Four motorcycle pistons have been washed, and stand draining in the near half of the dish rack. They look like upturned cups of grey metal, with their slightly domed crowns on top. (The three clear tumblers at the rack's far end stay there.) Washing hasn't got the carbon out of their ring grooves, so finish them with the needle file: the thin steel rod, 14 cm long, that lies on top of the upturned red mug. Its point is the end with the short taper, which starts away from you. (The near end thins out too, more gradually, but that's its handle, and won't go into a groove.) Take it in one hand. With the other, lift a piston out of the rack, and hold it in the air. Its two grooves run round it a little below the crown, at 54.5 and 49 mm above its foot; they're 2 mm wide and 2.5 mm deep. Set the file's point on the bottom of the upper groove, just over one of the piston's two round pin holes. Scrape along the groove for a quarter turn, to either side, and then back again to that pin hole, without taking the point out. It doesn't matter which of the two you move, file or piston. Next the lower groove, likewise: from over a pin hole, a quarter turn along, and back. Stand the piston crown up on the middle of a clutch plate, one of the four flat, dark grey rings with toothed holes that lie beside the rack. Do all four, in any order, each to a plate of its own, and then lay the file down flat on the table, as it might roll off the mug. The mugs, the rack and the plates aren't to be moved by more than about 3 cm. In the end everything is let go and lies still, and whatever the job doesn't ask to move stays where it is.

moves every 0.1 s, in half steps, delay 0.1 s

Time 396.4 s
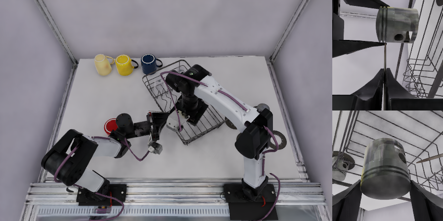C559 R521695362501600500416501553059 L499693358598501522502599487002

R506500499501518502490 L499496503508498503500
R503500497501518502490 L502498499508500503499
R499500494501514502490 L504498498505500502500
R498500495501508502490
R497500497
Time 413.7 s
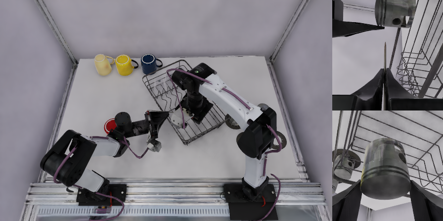C559 R528696365502600499420502559059 L496695361597503526502598481001

R604492473501534502490 L484486514508496499500
R580496477499528503490 L490486511510496498499
R578500478499528503490 L490484511510496498500
R582504478498530501490 L490480511512496497500
R597508472496536502490 L486480513512496497500
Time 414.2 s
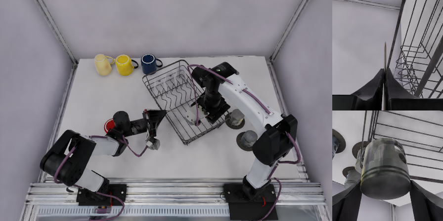C559 R544694363501600501431500572059 L494695363596504529502598479001

R580504473498530501490 L488480512512496497500
R578500474498528501490 L493480508512498497500
R578504474498528501490 L499480503512500497500
R594508471496534502490 L499480503512500497500
R580508473496528500490 L499480503512500497500
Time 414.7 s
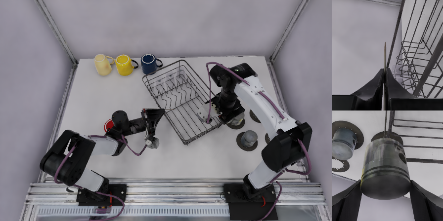C559 R558694361501600500445500583059 L492695365595504531502598479001

R577508472498528501490 L499480503512500497500
R576512470498528501490 L499480503512500497500
R589520464496532500490 L499482503512500497500
R575516471496526500490 L500482500510500498500
R571520472498524501490 L500488500507500497500
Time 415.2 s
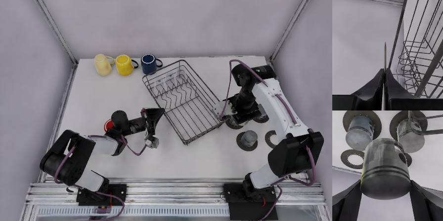C559 R575694358501600500463500593059 L492694365595503531503598482001

R572528474498524501490 L502494499
R587536469496528502490 L502496499
R570528475498522501490
R564528478498520501490 L502508499
R566530477500520500490 L502508499
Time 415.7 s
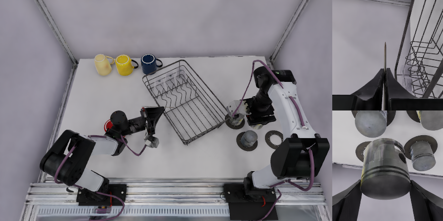C559 R589697355500600499482501598059 L492692365595500532505599486001

R582536472498526501490 L502508499
R568530471498522501490 L501506497
R565530475498520501490 L499504498
R565532475498520501490
R580540473498526501490 L501504497
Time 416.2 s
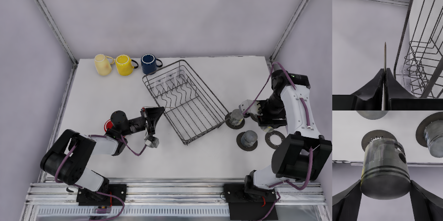C559 R602701353500600500498500600059 L492692365595500532504599485001

R565536473496522502490
R560550477495522502490
R556562479493522503490 L501504497
R562572477493526503490
R547558479493522503490
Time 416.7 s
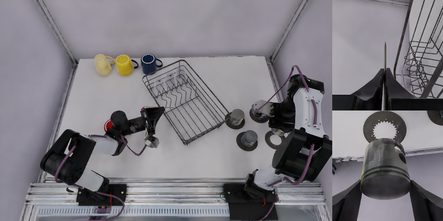C559 R615705350501600501515499599059 L492692365595500532504599485001

R524558485496516502490
R506558489496512502490
R501566482495514502490
R499562483495514502490
R500556485495514502490
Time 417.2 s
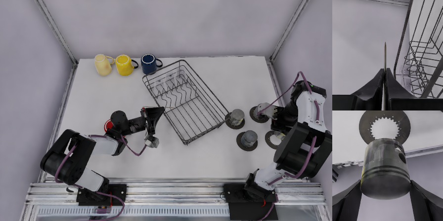C559 R620713349500600501524499597059 L492692365595500532504599485001

R500548485496512502490
R500544485495512502490
R498544481495512502490
R498544481493510503490
R496546477493510503490
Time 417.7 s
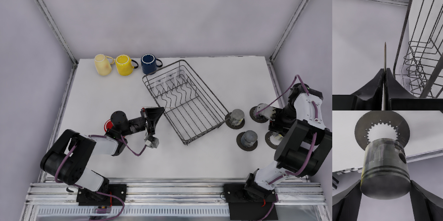C559 R620718350501600502529498596059 L492693365595501532504599485001

R496538477493508503490
R496532477493508503490
R495526478493506503490
R494526476493506503490
R494526476493504503490
